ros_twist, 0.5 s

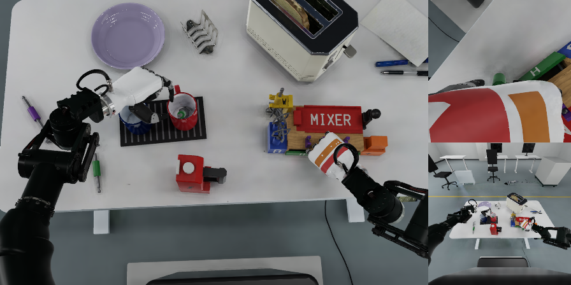R 387 -239 31, 0 0 -100, 71 70 0, 41, tips -51 102 197, -57 161 213, -55 106 159, -75 108 152, -96 111 146. L 510 129 130, -28 -74 -61, 92 -38 4, 30, tips 34 110 188, 39 174 197, 42 129 142, 58 138 132, 77 146 123. Camera 166 35 1075, 26 -1 -97, -3 -100 0

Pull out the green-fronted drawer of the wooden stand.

right_twist: {linear: {x: -0.058, y: 0.004, z: 0.001}, angular: {x: 0.00, y: -0.02, z: 0.00}}
right_gripper: {position: 0.009}
right_thumb: {thumb_x: 0.003, thumb_y: 0.016, thumb_z: -0.005}
right_index: {index_x: 0.001, index_y: -0.018, index_z: -0.001}
right_middle: {middle_x: 0.000, middle_y: 0.000, middle_z: 0.000}
right_ring: {ring_x: 0.000, ring_y: 0.000, ring_z: 0.000}
right_little: {little_x: 0.000, little_y: 0.000, little_z: 0.000}
left_twist: {linear: {x: 0.000, y: 0.000, z: 0.000}, angular: {x: 0.00, y: 0.00, z: 0.00}}
left_gripper: {position: 0.029}
left_thumb: {thumb_x: 0.000, thumb_y: 0.000, thumb_z: 0.000}
left_index: {index_x: 0.000, index_y: 0.000, index_z: 0.000}
left_middle: {middle_x: 0.000, middle_y: 0.000, middle_z: 0.000}
left_ring: {ring_x: 0.000, ring_y: 0.000, ring_z: 0.000}
left_little: {little_x: 0.000, little_y: 0.000, little_z: 0.000}
